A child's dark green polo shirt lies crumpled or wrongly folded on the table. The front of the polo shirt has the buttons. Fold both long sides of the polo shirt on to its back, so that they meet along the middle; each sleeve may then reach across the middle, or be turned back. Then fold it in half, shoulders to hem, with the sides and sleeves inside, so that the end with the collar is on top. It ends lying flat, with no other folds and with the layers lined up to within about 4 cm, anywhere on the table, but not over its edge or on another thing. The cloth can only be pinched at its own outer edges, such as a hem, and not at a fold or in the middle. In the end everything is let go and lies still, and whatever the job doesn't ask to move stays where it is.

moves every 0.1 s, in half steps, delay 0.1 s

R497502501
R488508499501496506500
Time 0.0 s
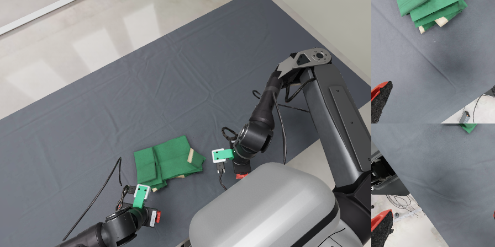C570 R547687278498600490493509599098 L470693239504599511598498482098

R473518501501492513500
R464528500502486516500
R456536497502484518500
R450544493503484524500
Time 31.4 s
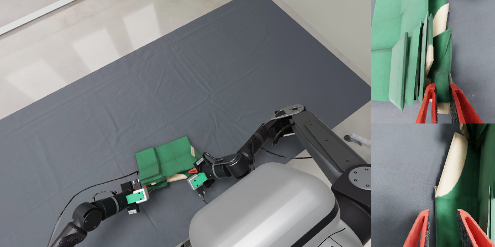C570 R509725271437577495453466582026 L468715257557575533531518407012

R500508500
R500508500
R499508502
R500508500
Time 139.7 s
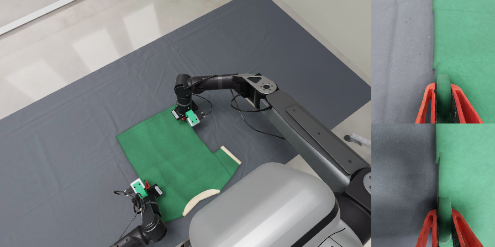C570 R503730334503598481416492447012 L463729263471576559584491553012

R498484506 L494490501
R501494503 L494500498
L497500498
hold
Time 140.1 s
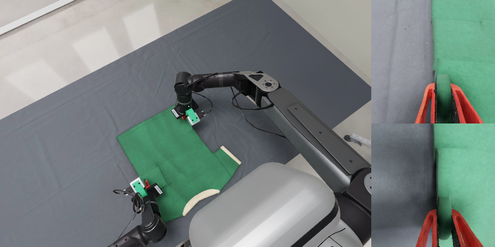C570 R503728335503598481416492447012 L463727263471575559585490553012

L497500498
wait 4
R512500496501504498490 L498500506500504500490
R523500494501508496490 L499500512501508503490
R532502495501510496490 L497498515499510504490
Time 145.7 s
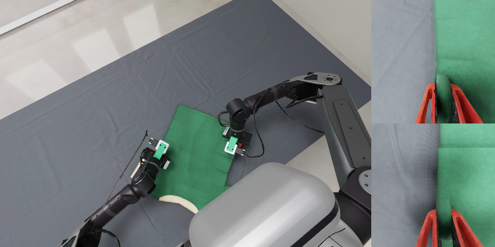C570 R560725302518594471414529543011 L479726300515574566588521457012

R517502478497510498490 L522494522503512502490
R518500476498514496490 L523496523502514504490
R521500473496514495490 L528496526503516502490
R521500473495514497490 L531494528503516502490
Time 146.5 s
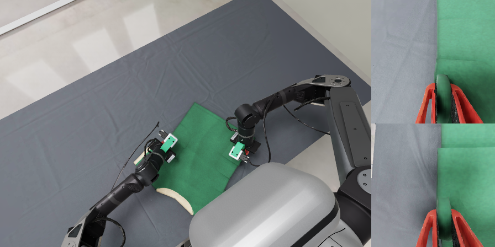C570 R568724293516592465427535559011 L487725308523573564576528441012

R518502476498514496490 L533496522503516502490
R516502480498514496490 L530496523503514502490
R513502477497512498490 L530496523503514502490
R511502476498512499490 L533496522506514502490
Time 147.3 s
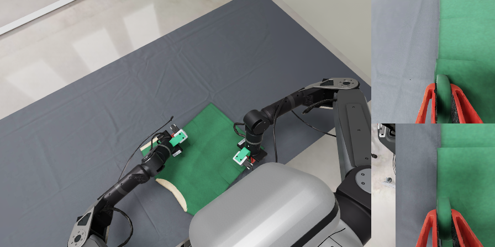C570 R573723285513591460440539570011 L496724315531571563562535430012

R508504477497512501490 L535498519504512501490
R507504476497510501490 L535498519504512501490
R507502476497510501490 L535498519504512501490
R507502476497510501490 L535498519504512501490
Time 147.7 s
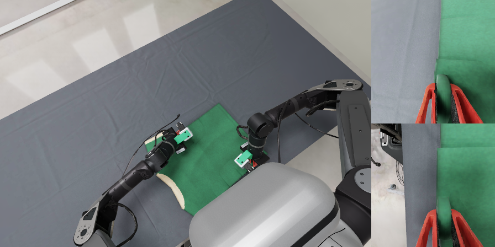C570 R574723281510590458446540574011 L501724318535570562556537426012

R507502476498510499490 L535498519503512502490
R507502476498510499490 L535496519504512501490
R506502477499510502490 L535494519504510501490
R505502479499510502490 L534496518504510501490
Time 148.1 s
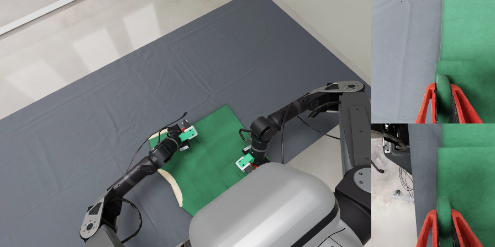C570 R575723276507590457452541578011 L506724321539569561549540423012

R506502477497510501490 L537496517506512502490
R504502476497512501490 L538494519506512502490
R504502476497512501490 L539496517504512501490
R505502475497512501490 L539496517506514499490
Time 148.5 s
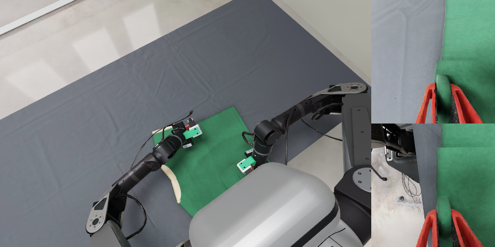C570 R575723273504589455458542580011 L511724323542568560543543421012

R505502475498512499490 L539494517506514499490
R505500475497514498490 L538494516506514502490
R502500475496516499490 L540494515508518503490
R501500477497518501490 L540494515508518503490
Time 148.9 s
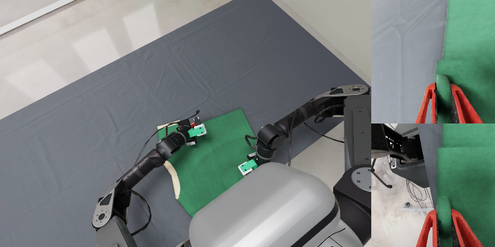C570 R576723268500589454468544584011 L517724326547567557532548418012

R503500478497518501490 L537494513506516502490
R506494494496510499490 L527488503507510500490
R509488511 L514484493507504500490
R508484524 L506482487508502503490
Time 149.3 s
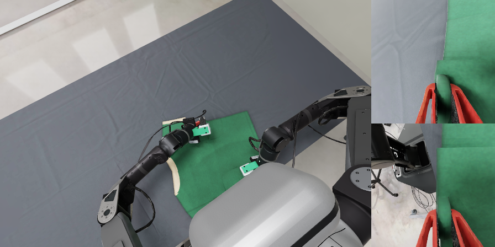C570 R578722266497587451475546585011 L523722327551565557525552418012

R501488520500502500490 L500492490
R499492516500500500490 L496490488502498501490
R498496513499496502490 L497484483502496501490
R500496514 L496478481503496499490
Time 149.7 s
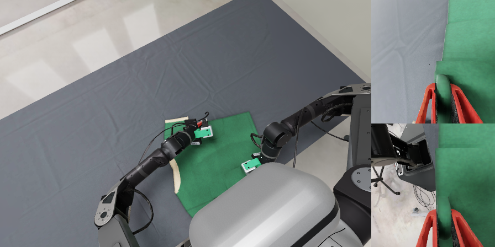C570 R578719268498587451473547584011 L523719324550564559525554420012

R502496516500496500490 L496478481503494499490
R502494516 L493478481503494502490
R500496517500496500490 L496478481
R502496516500496500490 L495476482503496499490
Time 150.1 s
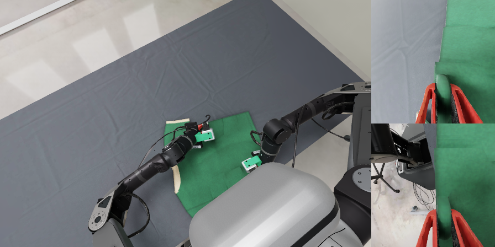C570 R578718270499587450471548583011 L523715320548563561527555421012

R499498512 L498478482
R500500507 L505482479503498502490
R499502504 L507484478
L510484478
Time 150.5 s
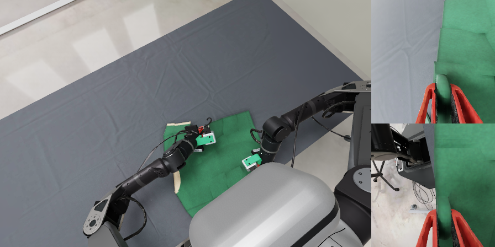C570 R579718272499587450470548583011 L523711316546563563528557423012

L508484477503500499490
L508484477
L510486475502500501490
L509488480
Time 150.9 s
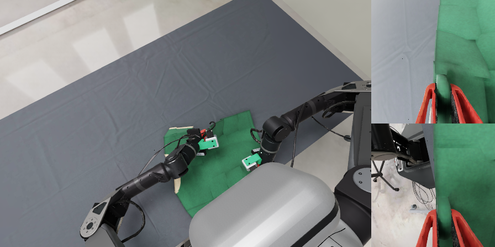C570 R579718272499587450470548583011 L525708312546562564528558423012

L511494476
L509500472
L511504469
L510506471
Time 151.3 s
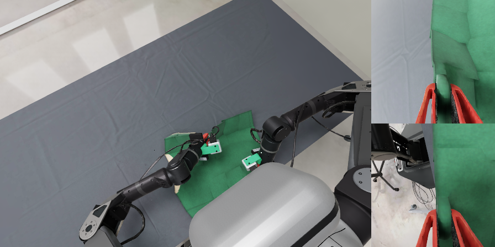C570 R579718272499587450470548583011 L527707306546562564527559424012

L510506471
L511504469
L511504469
L513504470
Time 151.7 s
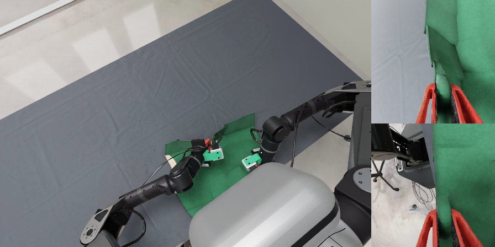C570 R579718272499587450470548583011 L528707301546562564527559424012

L512510472501500498490
L511512473504500501490
L510516471506498502490
L512516472506500502490
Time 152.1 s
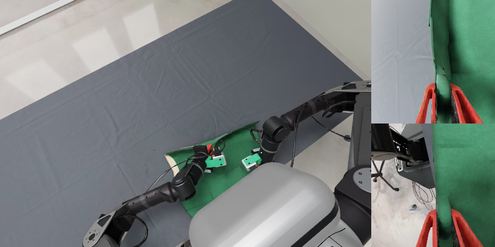C570 R579718272499587450470548583011 L530709296545560566527561426012

L512516472504500501490
L508512477504500501490
L509510480
L507514486504500501490
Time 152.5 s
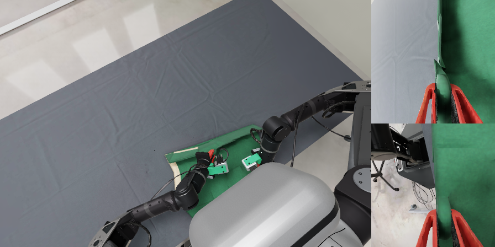C570 R579718272499587450470548583011 L532711291544559568526564427012

L504516491508500503490
L504520491506500502490
L504518493504500501490
L503516495504500501490
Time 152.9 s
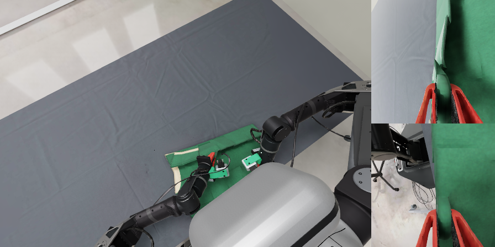C570 R579718272499587450470548583011 L533713290543557570525567430012

L503514495504500501490
L501514496504500501490
L501514496
L501512496503498502490
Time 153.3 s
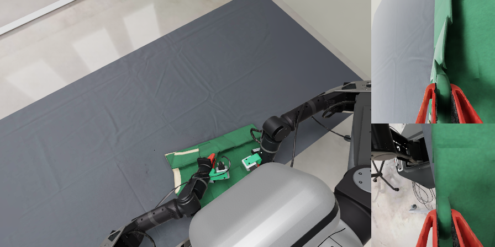C570 R579718272499587450470548583011 L533715289543554572524570432012

L502510497
L505510496503500499490
L504510498
L501510498502500501490
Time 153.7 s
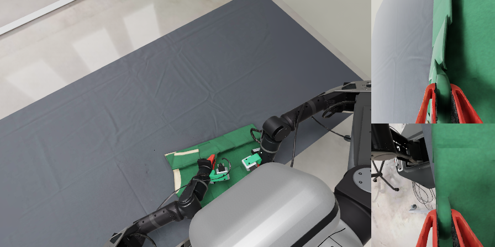C570 R579718272499587450470548583011 L533717289543553573524571434012

L499508497503500502490
L501508498
L502508497
L501508498502500501490
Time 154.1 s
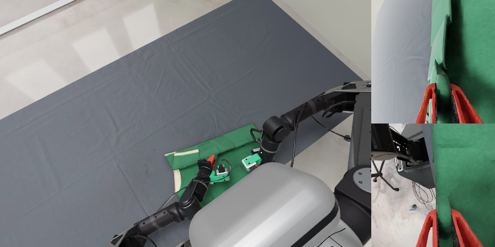C570 R579718272499587450470548583011 L533718289542553574524572435012

L501508498
L501508498503500499490
L501508498
L501510496502500501490
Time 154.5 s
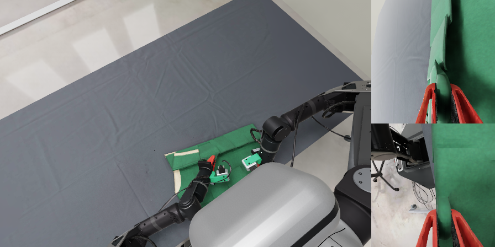C570 R579718272499587450470548583011 L533718288542551575523573436012

L501508496
L501506498
L500504500502500501524
L500502500502500501524
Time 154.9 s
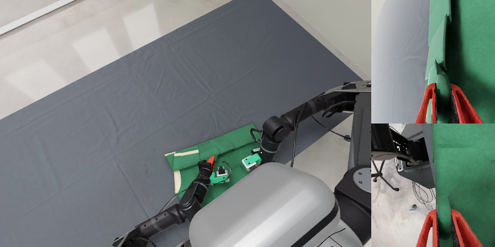C570 R579718272499587450470548583011 L533719288542551575523574437014

L503502499500500500519
L500502500
L500502500
hold
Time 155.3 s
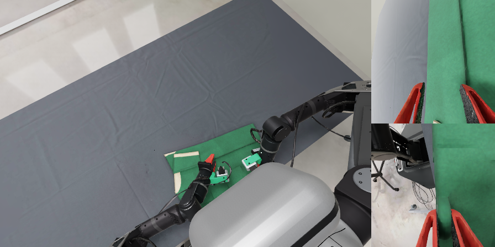C570 R579718272499587450470548583011 L533719288542551575523574437035

hold
hold
hold
hold
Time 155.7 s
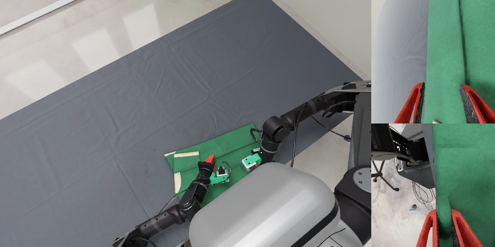C570 R579718272499587450470548583011 L533720288542551575523574437035

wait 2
L498490496
L497478493
L495470489
L492468490
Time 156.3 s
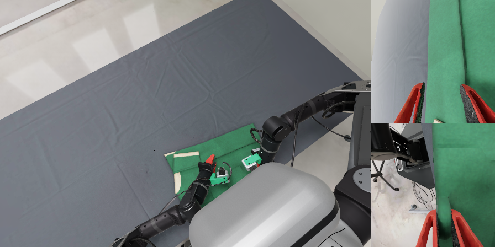C570 R579718272499587450470548583011 L533718287542551575523574437035

L491470492
L491470492
L492470490
L492472490
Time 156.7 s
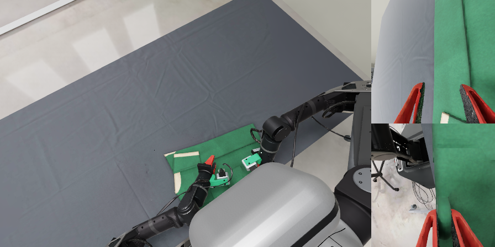C570 R579718272499587450470548583011 L532712285542551575522574437035

R490466525498500499490 L482442488
R483432551494500498490 L472410484
R477446559 L472424488503500499505
R481474550503502499490 L473458489504500501505
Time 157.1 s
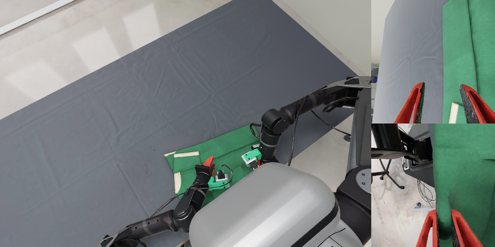C570 R577711276501585447470551581011 L529700282542551575523574437036

R489488534 L474482485
R489492527 L475482483
R488492525497500501490 L476480486
R488492525 L476482486
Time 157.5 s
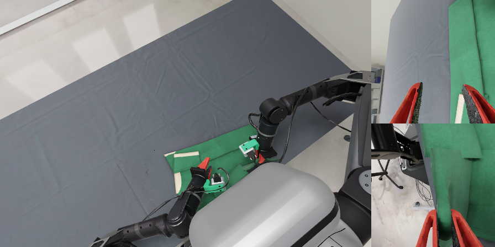C570 R575708283501584446471552580011 L525695279542550576523575438039

R489492527 L476482486
R489492527498500499490 L474482485
R492494516 L482488490
R492498516 L484486492
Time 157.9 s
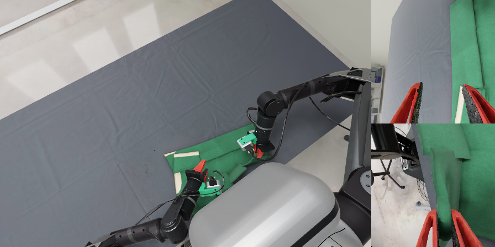C570 R573707288501584445472553580011 L521692277542550576523575438039

R491500520498498499490 L483482489
R489502527497500498490 L477478487
R488502525 L476480486
R489502524497500501490 L476480486
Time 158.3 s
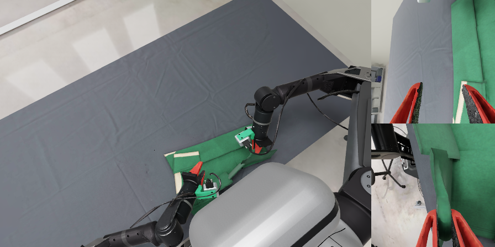C570 R572708293502583444472555579011 L518689275542550576523575438039

R489500524 L476480486
R488502525497500498490 L476478486
R488502525 L478478485
R490500515 L487484491
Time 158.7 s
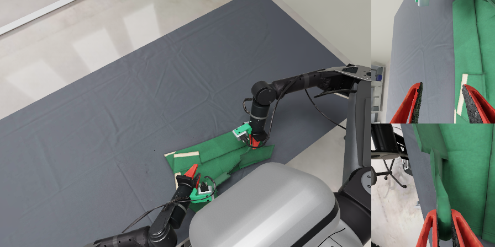C570 R570708298503582442473556578011 L514685272541551576523575438039

R492502512496498499490 L484486492
R494506513494498498490 L483482489
R493510514492500497490 L478478485
R492510512492500497490 L478478485
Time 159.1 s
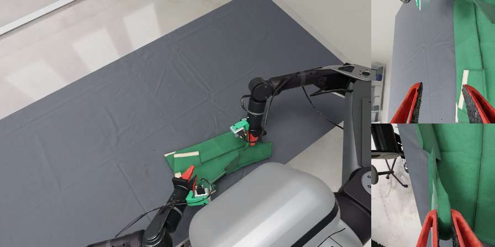C570 R569709301503580440473559576011 L511682270542551576523575438039

R492510512492500497490 L477478484
R493510510491498496490 L476478486
R493512510491500496490 L476478486
R492512512492500497490 L477478487
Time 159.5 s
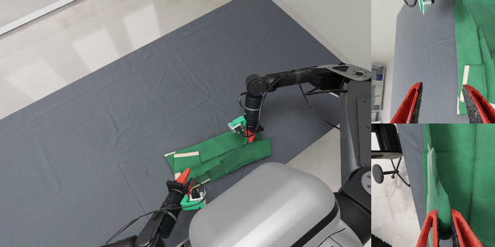C570 R568711304505576436474563573011 L507678267542550576523575438039

R495506504 L484486492
R496510502494500498490 L484486492
R497516501491500496490 L485482487
R498522503489500495490 L478478485
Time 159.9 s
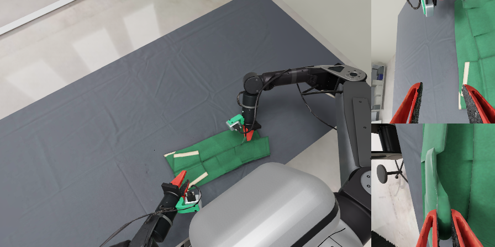C570 R567713306505574433475566571011 L504675265542551576523575438039

R496522499491498496490 L477478484
R496522499491498496490 L476478486
R496522499489498498490 L478478485
R496522499491500496490 L477478487
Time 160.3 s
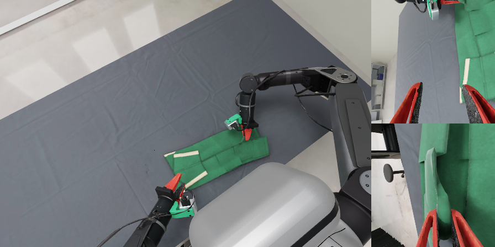C570 R567717307507569428476571566011 L500672263542551576523575438039

R496522499489500495490 L478478485
R497514498492498497490 L482486490
R496506495497500498526 L482486490
R499500494498500499526 L483482486
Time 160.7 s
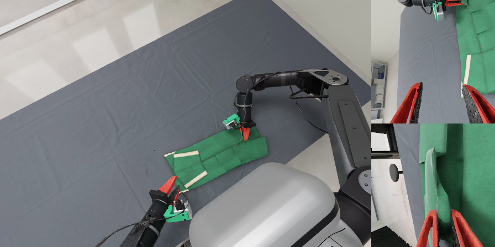C570 R566720307509566426478574563017 L497669261542551575523574437039

R499500497500500500519 L478478485
L477478487
L477478487
L477478484
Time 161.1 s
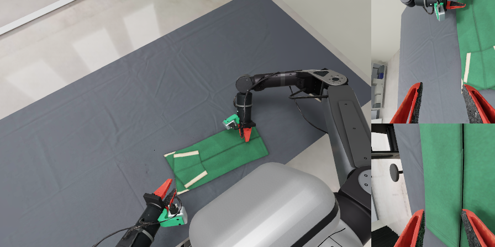C570 R566720307509566426478574563036 L494665259542551575523574437039

L477478484
L476478486
L484484492
L484484492
